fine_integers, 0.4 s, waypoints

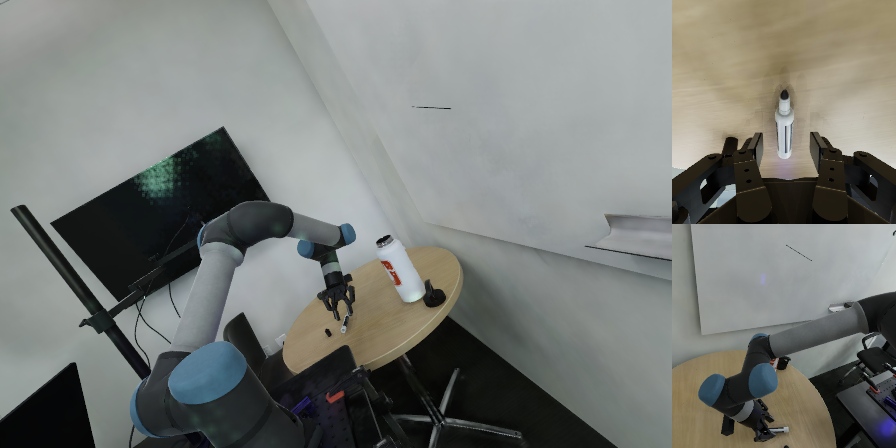R 602 145 35, -64 -13 -76, 21 -98 0, 44. Camera -299 -545 546, 85 49 -18, 35 -79 -50
60234,14473,3463,28645,2994,-10665,4403

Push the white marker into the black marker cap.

59700,14503,2389,28595,3015,-10686,4419
